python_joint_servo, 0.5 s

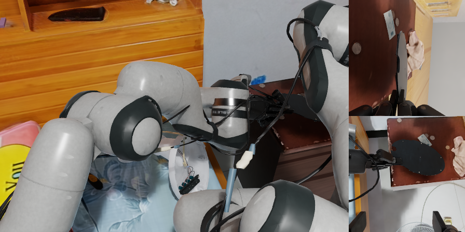R joints -18 -53 -33 -140 -21 114 -29, 221 -557 329, 33 -18 -93, -21 -97 11, 89. L joints -44 49 -23 -80 -101 157 40, 372 -591 96, -5 -94 -34, 2 -34 94, 7. Camera -353 52 915, 69 -25 -68, -34 -94 0
right.servo_j([-0.315, -0.919, -0.578, -2.448, -0.374, 1.987, -0.511])
right.gripper.move(0.089)
left.servo_j([-0.769, 0.852, -0.409, -1.396, -1.766, 2.736, 0.691])
left.gripper.move(0.007)

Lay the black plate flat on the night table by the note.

right.servo_j([-0.315, -0.919, -0.578, -2.449, -0.374, 1.987, -0.511])
left.servo_j([-0.822, 0.921, -0.381, -1.290, -1.698, 2.770, 0.639])
left.gripper.move(0.000)
